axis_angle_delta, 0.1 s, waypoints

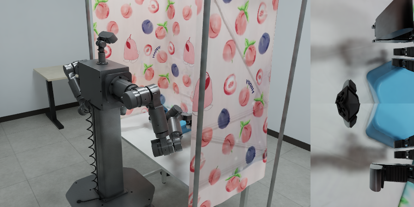R 470 -183 71, -9 16 -98, -98 17 12, 123, tips -60 -28 152, -101 -167 146, -78 -189 143, -6 -90 64. L 448 83 63, -17 -16 -97, 95 23 -20, 122, tips -62 50 146, -91 187 128, -70 214 122, -11 105 32. Camera -674 -1444 874, 55 76 -34, 81 -59 0

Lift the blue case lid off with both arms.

right position: 0.1 0.6 0.0; rotation: 0.27 -0.81 -0.52 0.1; gripper: 12.4; thumb: 0.0 0.0 0.0; index: 0.2 0.3 0.0; middle: -0.1 -0.1 0.0; ring: 0.0 0.0 0.0
left position: 0.0 -0.5 0.0; rotation: -0.95 -0.28 -0.11 0.7; gripper: 12.4; thumb: 0.0 0.0 0.0; index: 0.2 -0.2 0.1; middle: 0.0 0.0 0.0; ring: 0.0 0.0 0.0
